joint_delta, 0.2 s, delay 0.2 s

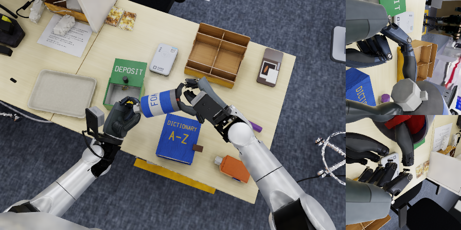R joints -49 -3 66 -54 -23 8 -21, 422 47 232, -40 87 -29, 84 47 26, 10, tips 21 91 50, 6 133 127, -22 86 78, -43 102 81, -63 119 75. L joints -1 1 -20 -77 26 -1 -34, 376 150 197, 38 -84 39, -92 -37 10, 26, tips 21 -59 62, 14 -134 136, -18 -102 59, -38 -117 64, -56 -130 67. Camera 195 -10 851, 28 9 -96, 29 -96 0

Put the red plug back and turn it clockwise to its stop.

R498503502505503500495502t501500500i500497499 L500500500500500499500474t500500500i500500500
